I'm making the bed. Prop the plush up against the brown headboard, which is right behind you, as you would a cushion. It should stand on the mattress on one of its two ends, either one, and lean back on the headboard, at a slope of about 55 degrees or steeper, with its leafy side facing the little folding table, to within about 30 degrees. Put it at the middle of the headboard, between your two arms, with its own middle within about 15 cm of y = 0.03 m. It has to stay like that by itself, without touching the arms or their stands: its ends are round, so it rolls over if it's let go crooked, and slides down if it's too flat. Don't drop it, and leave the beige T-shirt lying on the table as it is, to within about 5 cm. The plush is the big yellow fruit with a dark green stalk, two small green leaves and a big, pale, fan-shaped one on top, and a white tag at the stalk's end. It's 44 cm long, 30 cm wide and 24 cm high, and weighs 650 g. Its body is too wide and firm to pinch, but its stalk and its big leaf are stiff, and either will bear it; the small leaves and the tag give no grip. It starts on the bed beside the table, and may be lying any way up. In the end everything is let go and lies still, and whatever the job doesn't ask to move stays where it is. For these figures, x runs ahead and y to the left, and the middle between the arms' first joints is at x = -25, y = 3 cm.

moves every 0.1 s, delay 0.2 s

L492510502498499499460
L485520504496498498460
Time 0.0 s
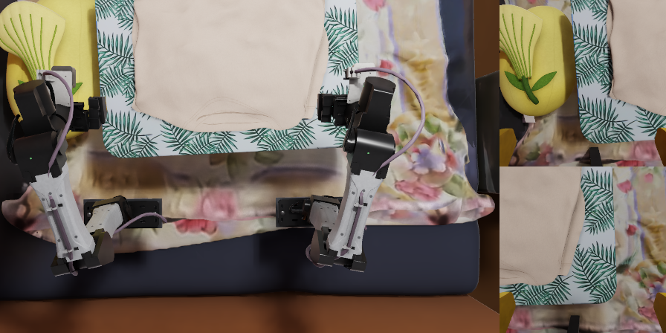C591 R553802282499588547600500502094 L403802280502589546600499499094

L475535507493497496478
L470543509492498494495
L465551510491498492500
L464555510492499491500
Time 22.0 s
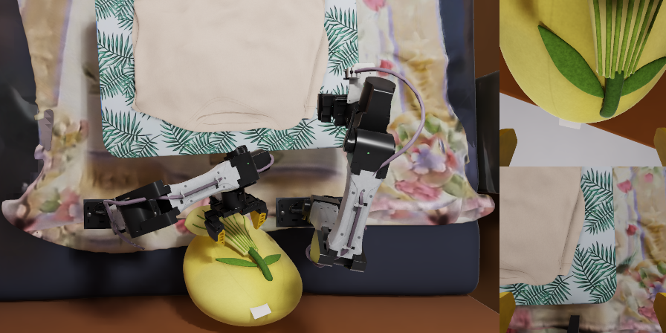C591 R553802282499588547600500502094 L492845199511545411585542532093

hold
hold
hold
hold
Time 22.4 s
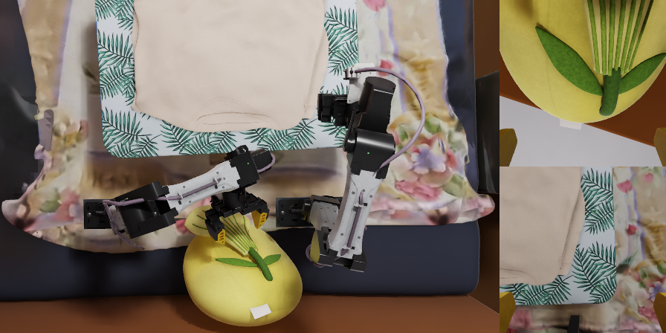C591 R553802282499588547600500502094 L492844200511547412586539532093

hold
hold
hold
hold
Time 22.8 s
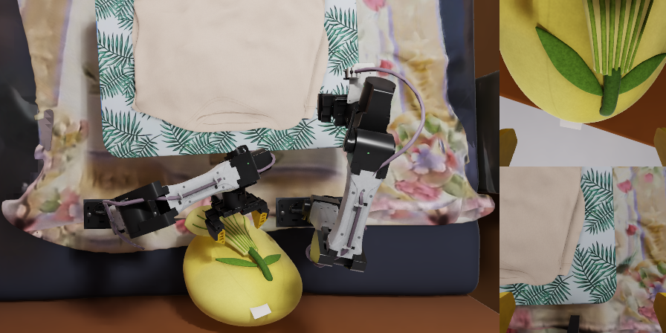C591 R553802282499588547600500502094 L492844200511547412586539532093

hold
hold
hold
hold
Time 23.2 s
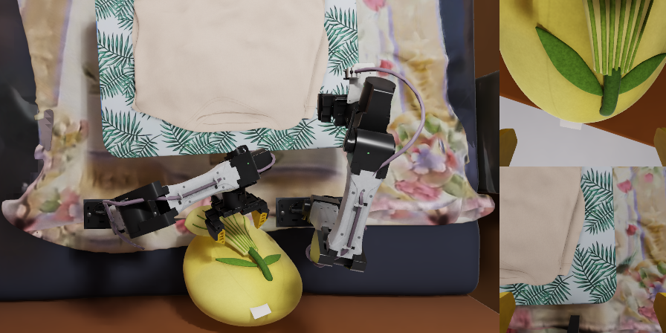C591 R553802282499588547600500502094 L492844200511547412586539532093

hold
hold
hold
hold
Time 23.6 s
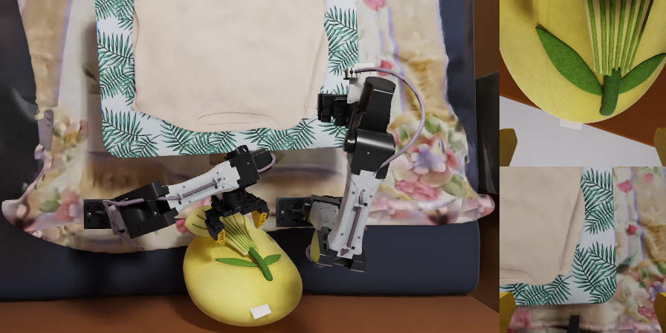C591 R553802282499588547600500502094 L492844200511547412586539532093

done
